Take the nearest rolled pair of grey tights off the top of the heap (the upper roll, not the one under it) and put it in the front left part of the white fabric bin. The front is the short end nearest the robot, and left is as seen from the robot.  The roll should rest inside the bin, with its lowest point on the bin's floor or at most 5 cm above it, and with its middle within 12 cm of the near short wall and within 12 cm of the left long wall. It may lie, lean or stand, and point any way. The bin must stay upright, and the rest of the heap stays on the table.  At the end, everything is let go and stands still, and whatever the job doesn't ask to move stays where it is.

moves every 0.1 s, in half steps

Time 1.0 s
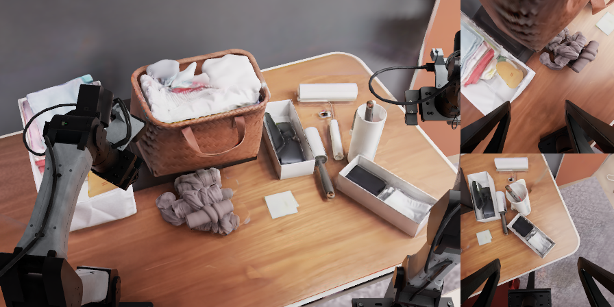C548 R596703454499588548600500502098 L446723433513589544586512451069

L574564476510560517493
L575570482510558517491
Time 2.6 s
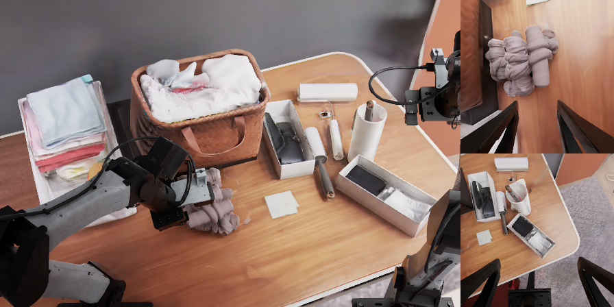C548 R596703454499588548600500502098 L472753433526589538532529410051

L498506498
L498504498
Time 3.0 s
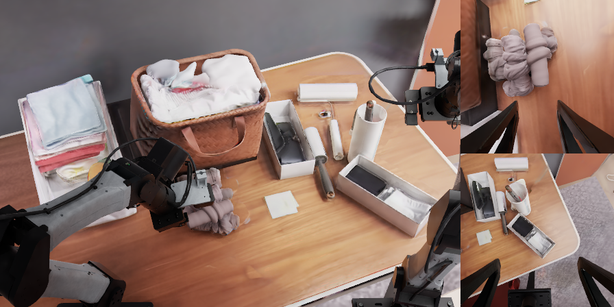C548 R596703454499588548600500502098 L472753432525589537531529409051

hold
L502506502
L503512505500498498500
L507526511500496498500
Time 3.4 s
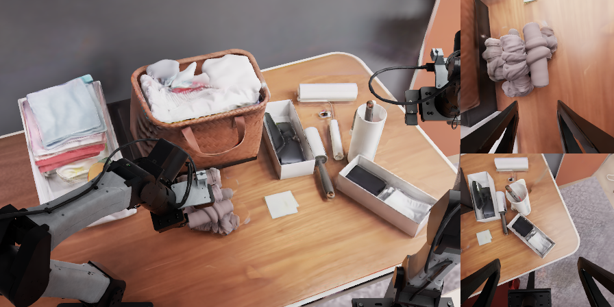C548 R596703454499588548600500502098 L472755433525589537531529409051

L511538520
L517542524502494498500
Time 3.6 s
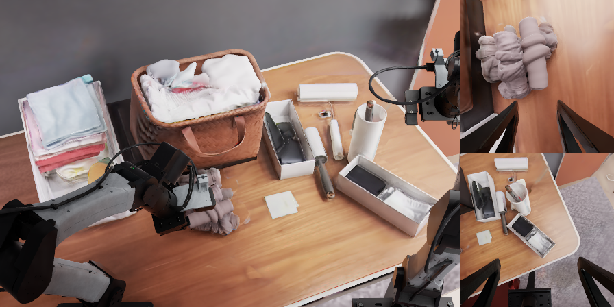C548 R596703454499588548600500502098 L472759433524590536530528409051

L521538525503494496500
L525528526505494495500
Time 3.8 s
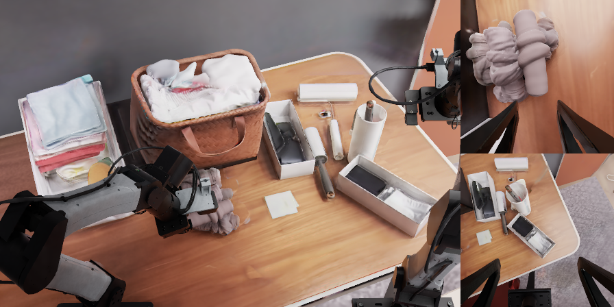C548 R596703454499588548600500502098 L473763434524591535531527409051

L525520524507494495500
L528520520506494497500
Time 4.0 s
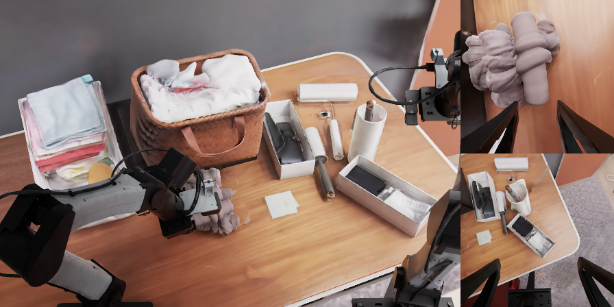C548 R596703454499588548600500502098 L475765435524590536531527409051

L526520518505494497500
L520518515505494497500
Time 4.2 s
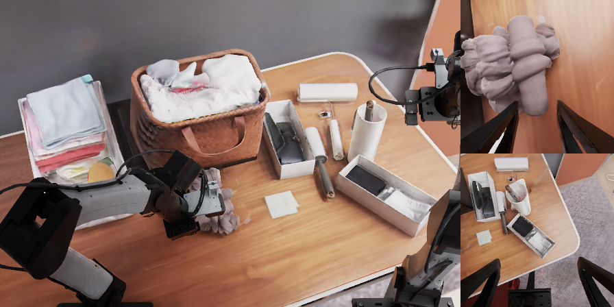C548 R596703454499588548600500502098 L477767436524590536531528409051

L514514514505494497500
L511506512503494496495
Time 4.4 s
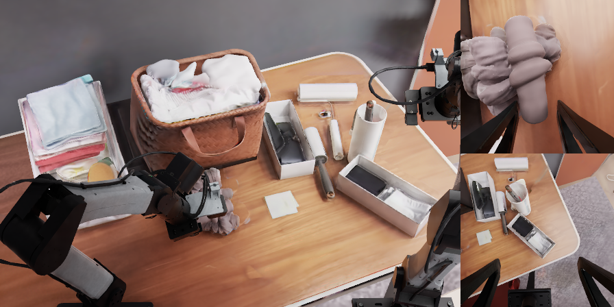C548 R596703454499588548600500502098 L478768437525590536531528409050

L507502509502494498495
L503500506502494498500
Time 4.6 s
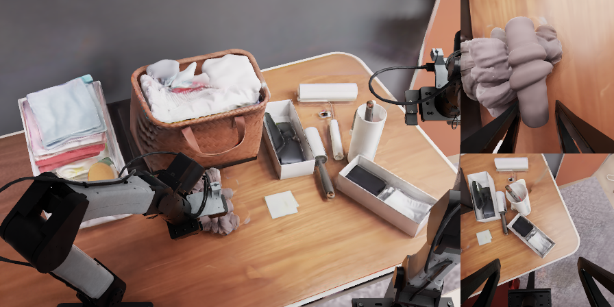C548 R596703454499588548600500502098 L478769437525590537532528409046

L503498505
L501498504
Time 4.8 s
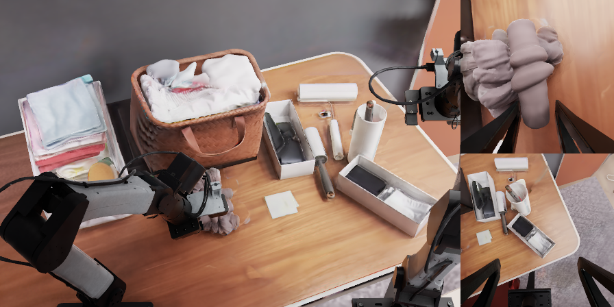C548 R596703454499588548600500502098 L479769437525589537532529410046

hold
L500500502500496500495
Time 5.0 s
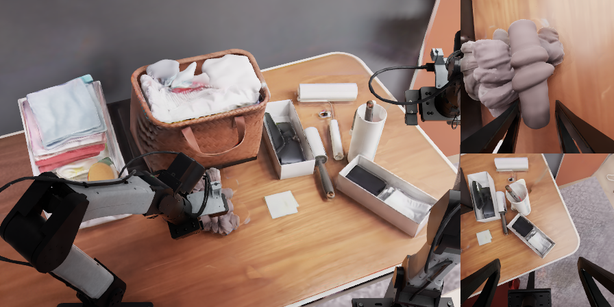C548 R596703454499588548600500502098 L479768438525589538533529410045

L500500502500498500495
L500500500500500500494
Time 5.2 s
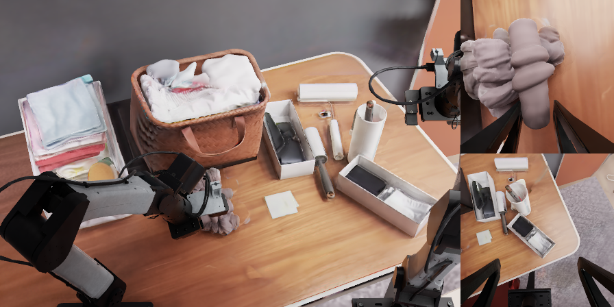C548 R596703454499588548600500502098 L479769438525589538534529410041

L500498500500500500494
L500498500500500500494
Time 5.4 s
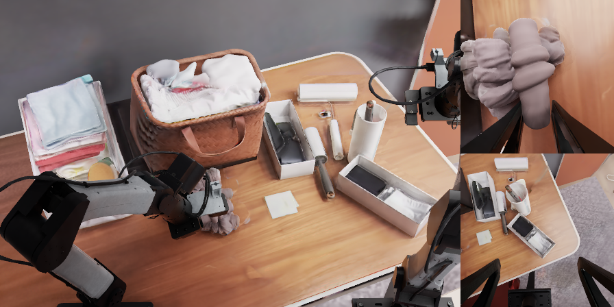C548 R596703454499588548600500502098 L479769438524589538534529410036

L500498500500500500494
L500498500500500500494
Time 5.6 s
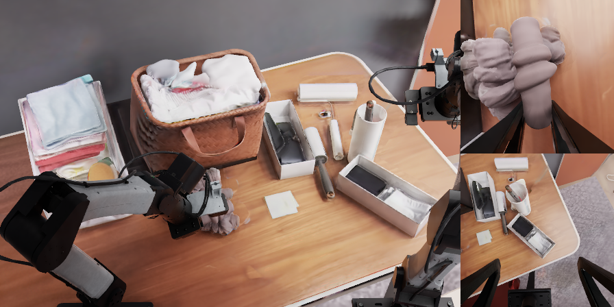C548 R596703454499588548600500502098 L478769438524589538534529410033

L502498500500500500494
L502498500500500500494
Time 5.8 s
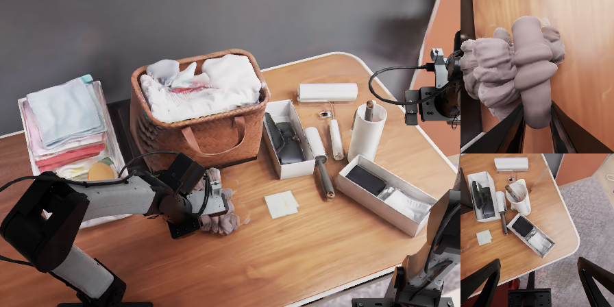C548 R596703454499588548600500502098 L479769438524589538534529410031

L502498500500500500494
L500498500500500500495
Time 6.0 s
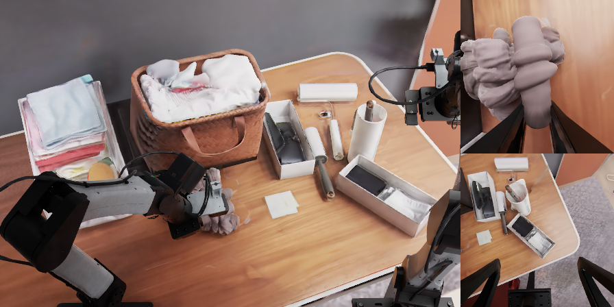C548 R596703454499588548600500502098 L479769438524589538534529410030

L500498500500500500507
hold
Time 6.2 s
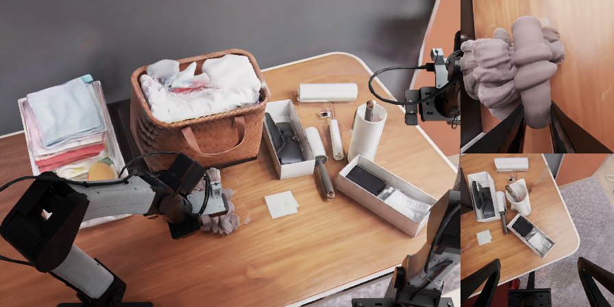C548 R596703454499588548600500502098 L479769438524589538534529410030

hold
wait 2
L501488496
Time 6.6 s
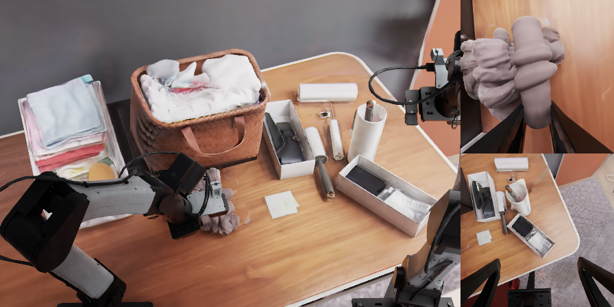C548 R596703454499588548600500502098 L479769437524589538534529410030

L503478492
L503452478
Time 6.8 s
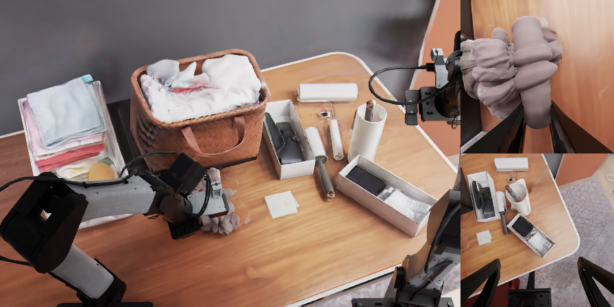C548 R596703454499588548600500502098 L479767436524590537533528410030

L504426470500496498500
L488396458497482495500
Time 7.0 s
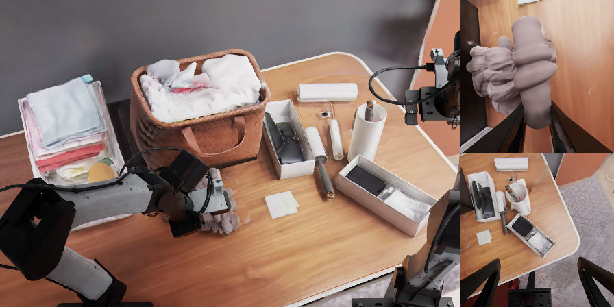C548 R596703454499588548600500502098 L480761434526589538534529410030

L467382447490468497500
L426402454482450500500
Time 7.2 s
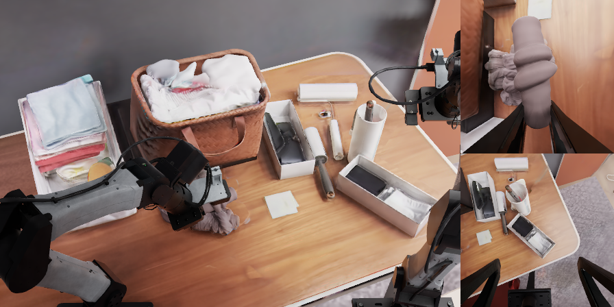C548 R596703454499588548600500502098 L480749432527588540541528413030

L394430463476438501500
L370466478469430504500
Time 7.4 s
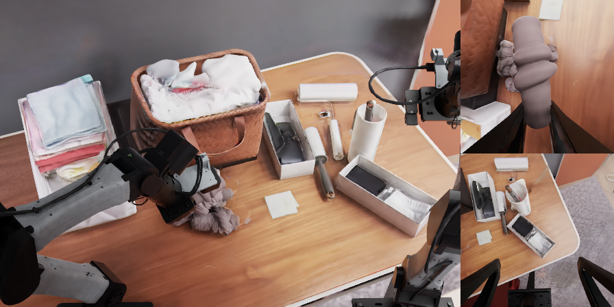C548 R596703454499588548600500502098 L473742430522589540554523419030

L362482487467430504500
L374484495470432498500
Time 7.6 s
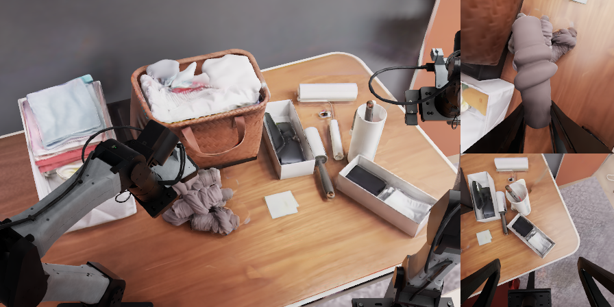C548 R596703454499588548600500502098 L461741431512592538570519432030

L385484497473438494500
L399484502475442491500
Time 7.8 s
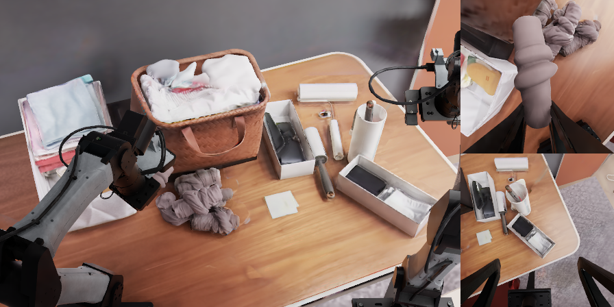C548 R596703454499588548600500502098 L451739432506594535583515446030

L404486507475444491500
L411492514477444489500
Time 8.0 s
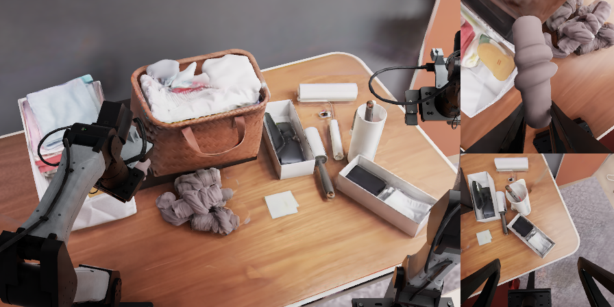C548 R596703454499588548600500502098 L442737433502595530592510462030

L415496519477446489500
L418500523477446489500
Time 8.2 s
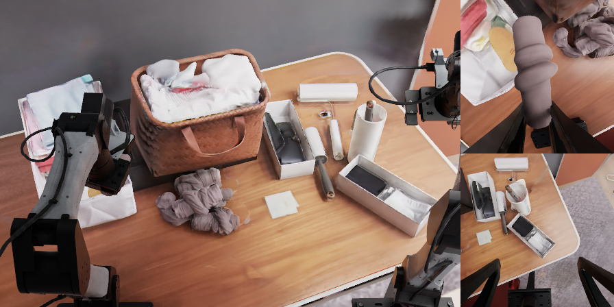C548 R596703454499588548600500502098 L434737435499597524597507477030

L419498529479444489500
L422500536481442489500
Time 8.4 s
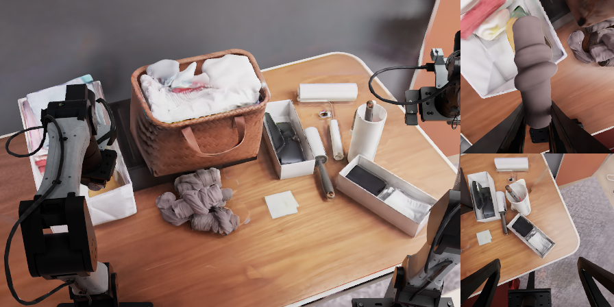C548 R596703454499588548600500502098 L427737438498598519600504492030

L422504538481438489500
L426510538481438489500
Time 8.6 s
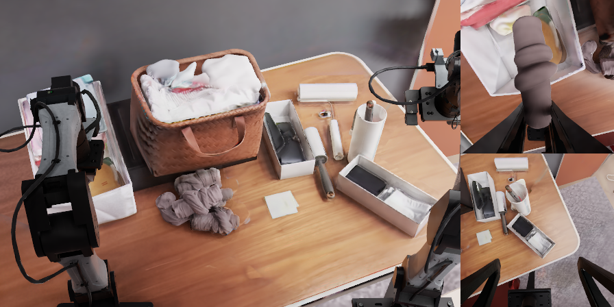C548 R596703454499588548600500502098 L421737443497599513600502508030

L428512541481436489500
L437514536483442492500
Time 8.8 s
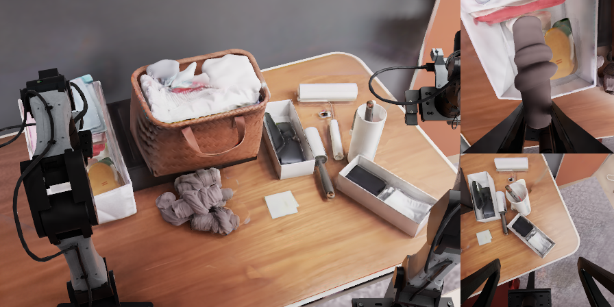C548 R596703454499588548600500502098 L415738447497600509597500524030

L446514529485448492500
L464510515487460494500
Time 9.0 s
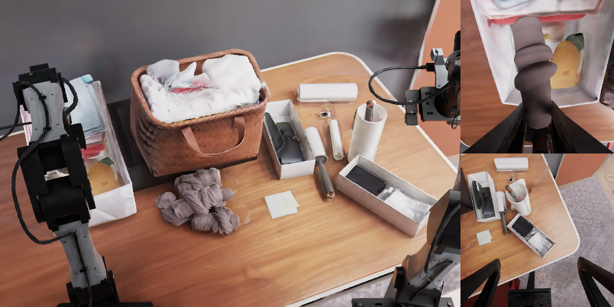C548 R596703454499588548600500502098 L411739451498600507593499536030

L475506505489470494500
L489504494493482495500
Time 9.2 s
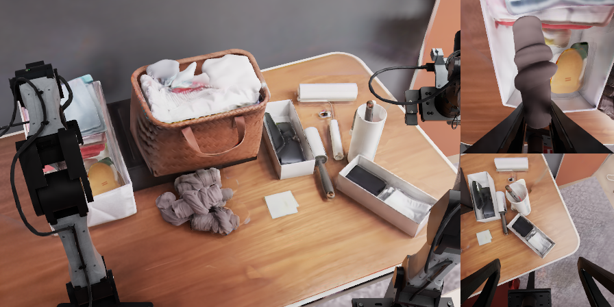C548 R596703454499588548600500502098 L410740453499600505591499542030

L493502489492490497500
L498502488494494497500
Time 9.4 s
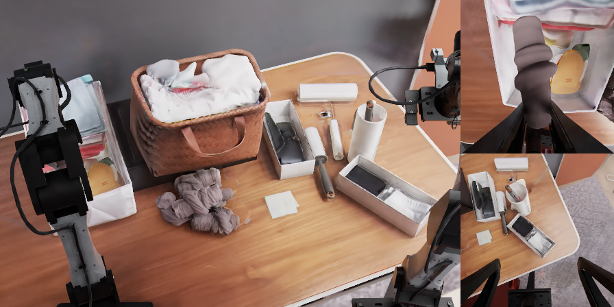C548 R596703454499588548600500502098 L409740452499600505590499544030

L497502490494496497500
L497504490494498497500
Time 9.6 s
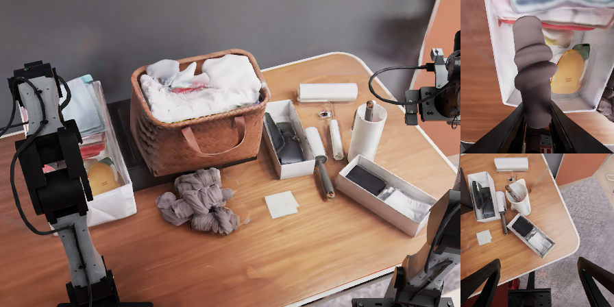C548 R596703454499588548600500502098 L409739452499600504590499544030

L497504490494498497500
L499504492
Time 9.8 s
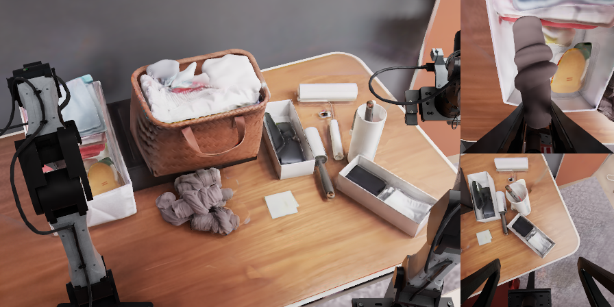C548 R596703454499588548600500502098 L409740452499600503589499545030

L499502496
hold
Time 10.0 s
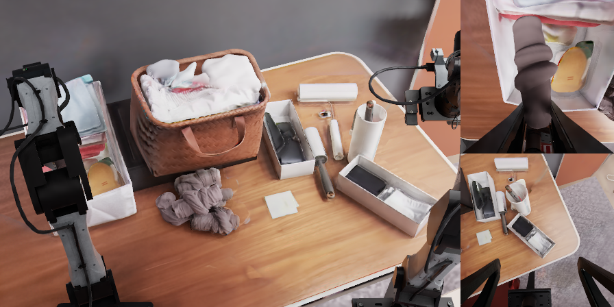C548 R596703454499588548600500502098 L409740451500600502589499545030

hold
hold
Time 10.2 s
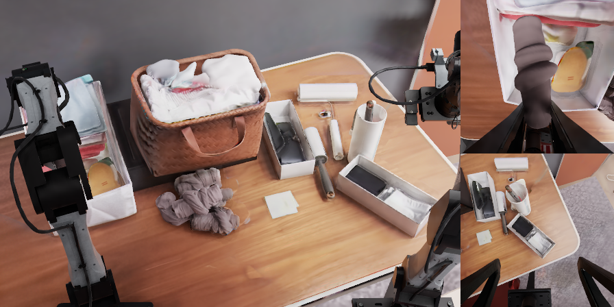C548 R596703454499588548600500502098 L409740451500600502589499545030

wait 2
L498506500499500504500
L496512497497500508500
L489532494492500517500
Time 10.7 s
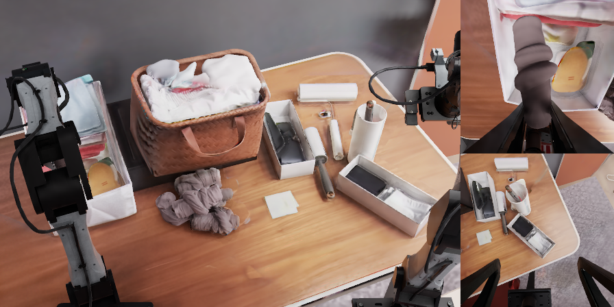C548 R596703454499588548600500502098 L408740451499600502589500545030

L481550491488500527500
L479572491486500528500
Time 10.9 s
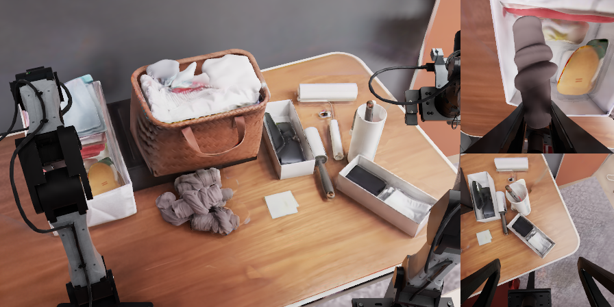C548 R596703454499588548600500502098 L408744450494600498589507545030

L476582495490500529500
L479586503495500524500
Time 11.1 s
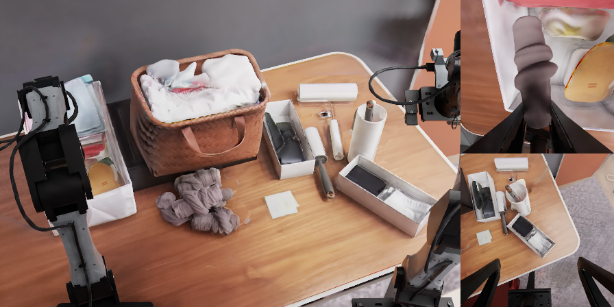C548 R596703454499588548600500502098 L407750448489599493589513544030

L483586508500500516500
L488580513504500513500
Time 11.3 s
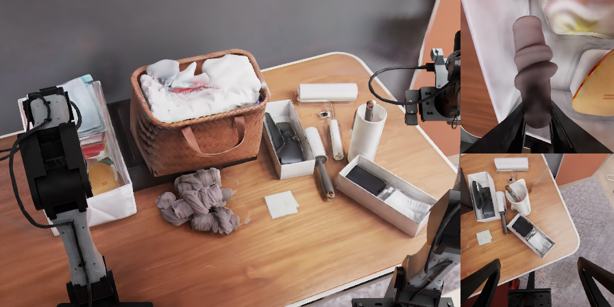C548 R596703454499588548600500502098 L406757448487599492588516544030

L490578513505500509500
L492566513505500509500
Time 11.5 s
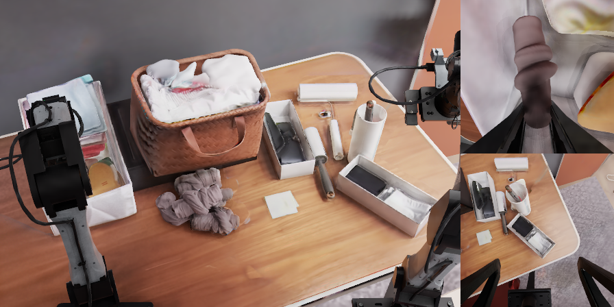C548 R596703454499588548600500502098 L406763448486599492588516544030

L494556513505500507500
L494544511505500507500
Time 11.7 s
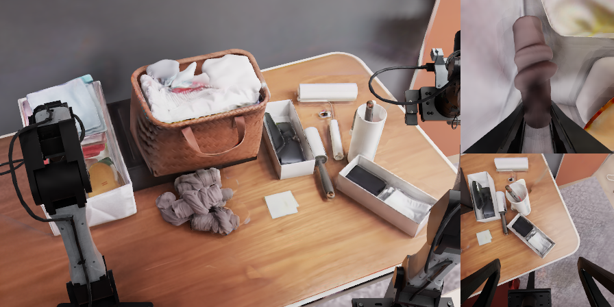C548 R596703454499588548600500502098 L405767449485599493588516545030

L497534508505500507500
L497524504503500506500
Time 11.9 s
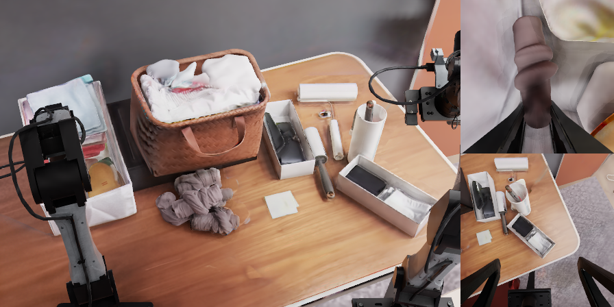C548 R596703454499588548600500502098 L405769449485599494588516545030

L500516502
L500512500
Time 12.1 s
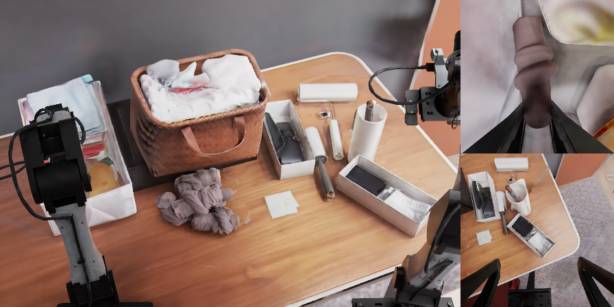C548 R596703454499588548600500502098 L405769450485599495588516545030

L501512496
L501510494
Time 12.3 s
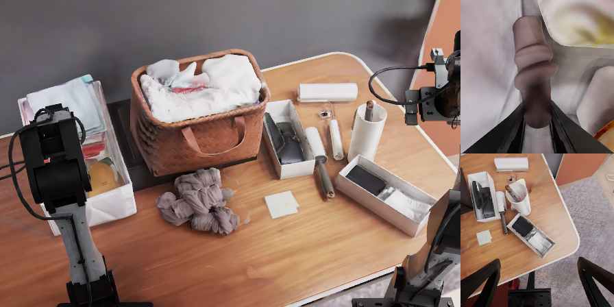C548 R596703454499588548600500502098 L405769450484599495588516546030

L501510494
L503508494
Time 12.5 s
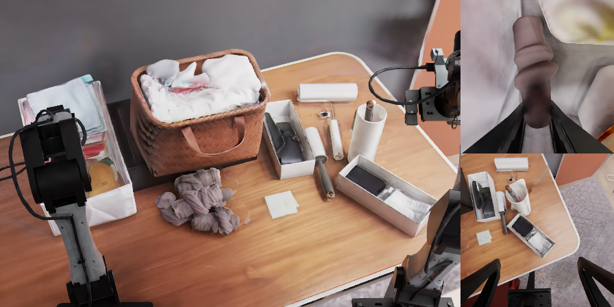C548 R596703454499588548600500502098 L405770450483598495588517545030

L500506498
L500504498
